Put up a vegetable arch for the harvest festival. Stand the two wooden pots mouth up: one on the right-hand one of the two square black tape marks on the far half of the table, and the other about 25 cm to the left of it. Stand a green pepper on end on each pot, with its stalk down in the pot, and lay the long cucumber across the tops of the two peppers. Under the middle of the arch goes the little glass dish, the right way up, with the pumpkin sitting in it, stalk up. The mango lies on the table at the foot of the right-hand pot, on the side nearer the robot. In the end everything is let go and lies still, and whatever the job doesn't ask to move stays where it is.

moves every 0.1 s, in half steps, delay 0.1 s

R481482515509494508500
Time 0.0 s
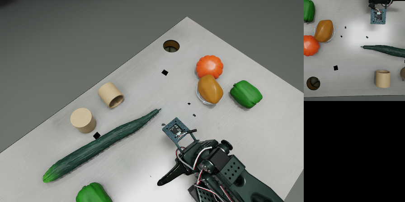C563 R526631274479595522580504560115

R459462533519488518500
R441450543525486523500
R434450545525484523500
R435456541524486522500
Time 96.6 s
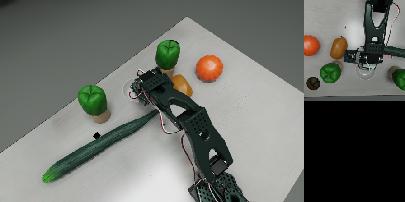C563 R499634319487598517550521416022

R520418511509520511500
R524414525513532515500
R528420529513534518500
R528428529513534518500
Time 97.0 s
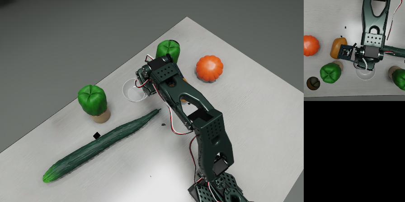C563 R504618322483595526532531410022

R531438523512536517500
R532444521512534517500
R535456521509536517507
R535464521506538517507
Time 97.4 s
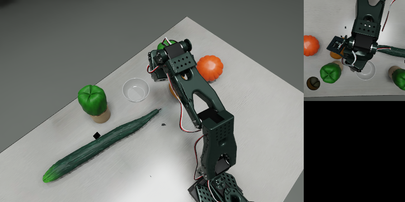C563 R510607326480590538504539408024

R538478521503536514519
R538486521502536513516
R536494523501538514524
R538498524501538514516
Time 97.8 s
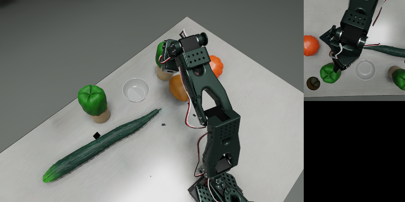C563 R517603330482588545475540412048

R539502522501536514524
R539502522501536514517
R539508520499538513524
R540516518496538513516
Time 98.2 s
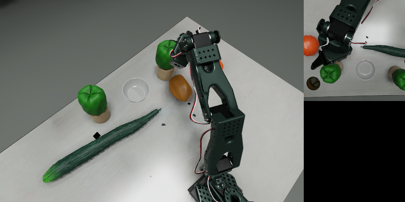C563 R525603334486586549448536422076

R542520520499536513522
R543528518496536513515
R543536515496538513509
R543542515496538513500
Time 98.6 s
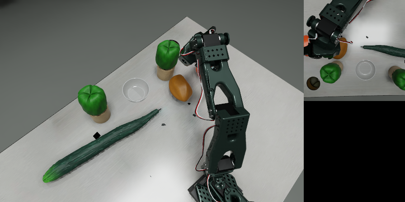C563 R533608338492586551426529439098

R543548510495534512500
R537544507499530510500
R528540502496524507500
R523530502497518506500
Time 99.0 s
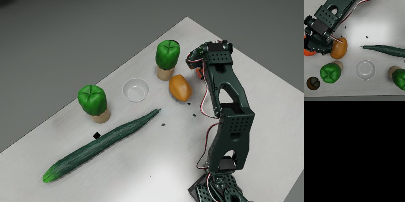C563 R540617340496586550413522456098

R520526502499514504500
R514526499497510503500
R511520500500508503500
R511518500500508503500
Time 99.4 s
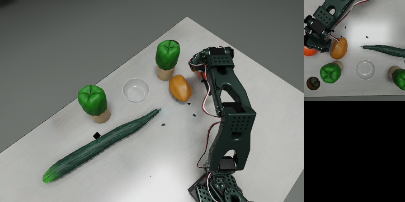C563 R543621340497586550410519462098

R511516500497508503500
R510516501499508501500
R510516501500508503500
R510510501500506503500
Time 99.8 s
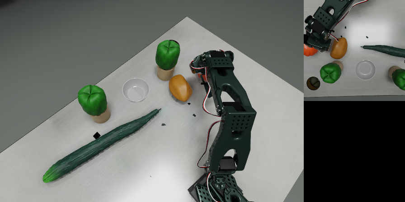C563 R544623341498586550408518466098

R506508500
R503504500
R503502500
R503502500
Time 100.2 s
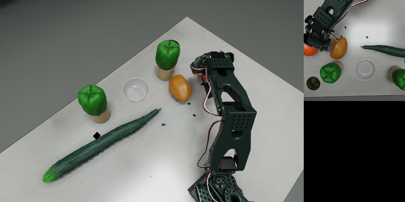C563 R545624340499587550407517467098

R503502500
hold
hold
hold
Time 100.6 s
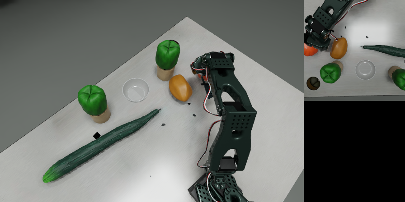C563 R545624340499587550407517468098

hold
R505522510503502500500
R508542521
R508550518500502500500
R508540518
R506530514503502500500
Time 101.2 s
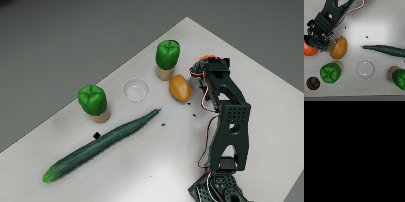C563 R547635343500587549406517469098

R505522510
R502508507503500500495
R502500504501500501495
R500494506503500500492
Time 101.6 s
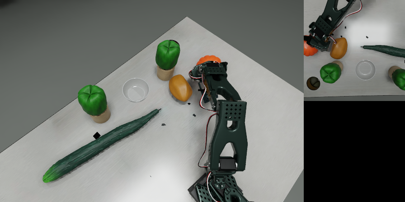C563 R547638344500587550406517470094

R500496503503500500492
R499498501500500500492
R500496503500500500492
R499500501500500500492
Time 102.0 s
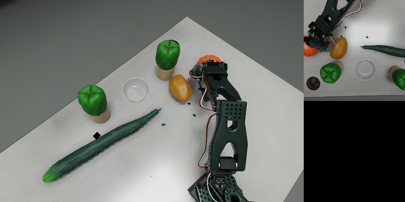C563 R547637345500585552406518471084

R499502499499500499492
R500504497497500500492
R499502499499500499492
R500502497497500500495
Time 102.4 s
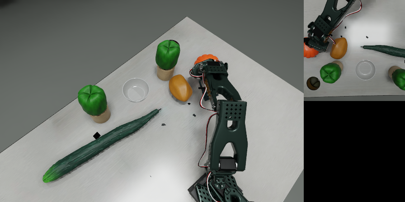C563 R548636346500585552406518471080

R499502499500500500506
R500482500
R500460503
R499444501
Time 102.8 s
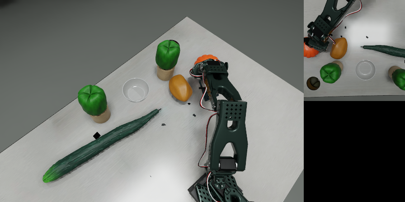C563 R547636344500588548406516470080

R502430504506500500500
R500448508508500500500
R499476507508500500500
R499490504
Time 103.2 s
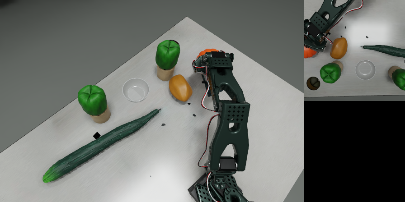C563 R548628344500587549406517470080

R500488506
R500488506
R500490503
R500492503
R500492503
hold
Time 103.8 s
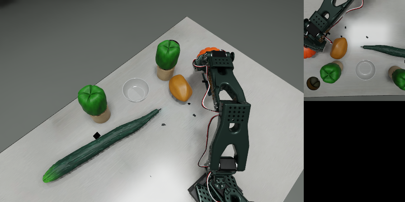C563 R548627344500587550406517471080

hold
R503502506504490493500
R506504511507482487500
R508506512511476483500
R510506512512474478500
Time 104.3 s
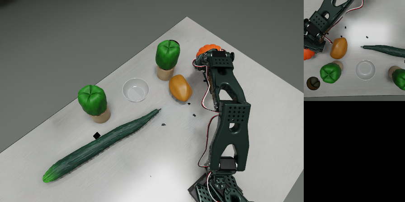C563 R548626347501583556412527461080

R512510511508474477500
R512502514510474477500
R513504512510476477500
R512506511510476477500
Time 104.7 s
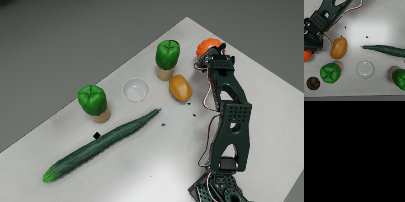C563 R550626350502577564427545448080

R512506511509478476500
R512504508510478474500
R512502508512478473500
R512504508509478473500
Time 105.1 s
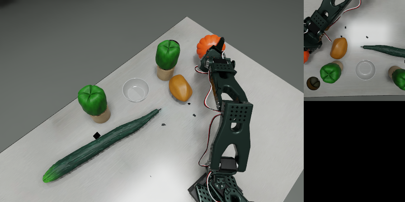C563 R552627352504571571448562441080

R512498511510480471500
R512500508510480471500
R513502507510482471500
R513504504507482471500
